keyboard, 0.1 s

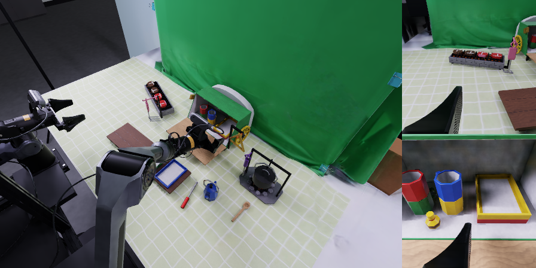R 50 623 546, 66 40 63, 69 0 -72, 84. L -461 531 583, 71 19 67, 68 3 -73, 100. Camera 698, 0 75 66, 100 0 0

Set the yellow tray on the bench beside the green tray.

R> d6 f2 w6
